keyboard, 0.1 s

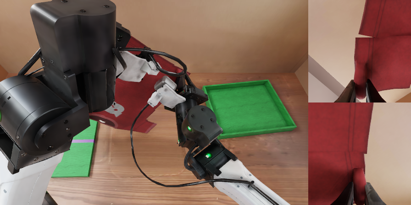R 78 396 348, -4 -9 100, 60 -80 -5, 11. L -97 221 316, -10 20 97, -52 82 -22, 11. Camera 783, 0 83 55, 100 0 0

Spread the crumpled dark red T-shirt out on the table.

R> a1 x11 L> x11
